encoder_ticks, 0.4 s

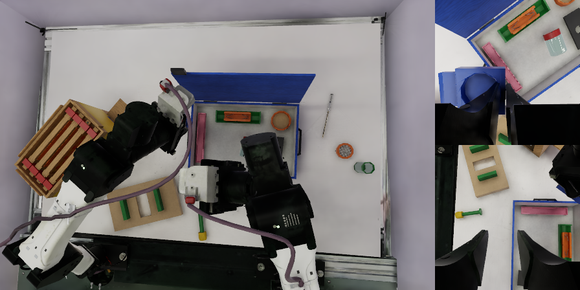R joints 18 96 114 -86 -55 -62, 272 -98 309, -4 84 -54, 100 2 -5, 38. L joints -38 120 128 -58 3 -4, 401 -18 237, 48 -43 -77, -59 -80 9, 8. Camera 327 -194 896, 5 13 -99, 4 -99 -13
2254,3144,3340,1065,1423,1346,38,1612,3409,3509,1382,2085,1998,8

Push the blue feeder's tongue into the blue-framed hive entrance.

2254,3144,3340,1065,1423,1346,38,1662,3420,3556,1324,1945,1821,0
